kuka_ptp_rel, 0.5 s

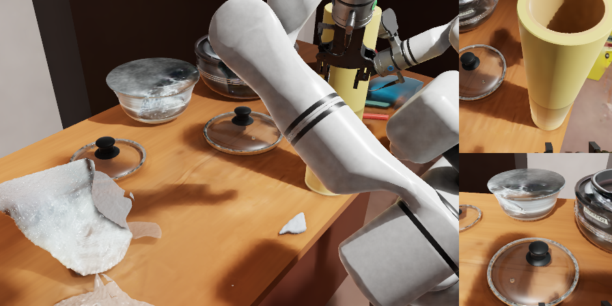R joints 15 84 -50 -120 -115 -93 182, 430 -315 160, 78 22 -58, 27 -96 0, 62. L joints -116 -71 93 75 81 113 -208, 258 -66 321, 24 -42 -88, -90 -43 -4, 44. Camera -81 572 630, 57 -61 -55, -73 -68 0

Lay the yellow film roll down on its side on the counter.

L: PTP_REL {A1 -24.91, A2 1.76, A3 10.40, A4 -26.46, A5 5.77, A6 -2.49, A7 -3.54}
L: GRIP(45.3)
